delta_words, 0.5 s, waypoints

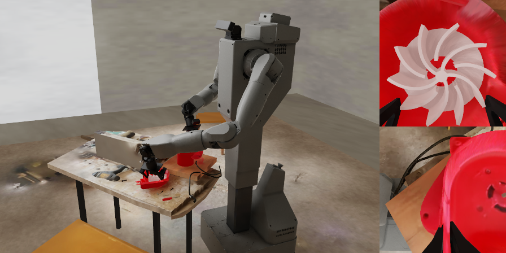R 32 787 1903, 23 75 -62, -94 -1 -35, 7. L -193 912 1673, 12 95 29, 91 0 -40, 89. Camera 949, 0 34 94, 100 0 0

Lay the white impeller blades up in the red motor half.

R right 0 tipaway 0 close 7 L right 1 up 1 away 2 tipaway 0 close 9
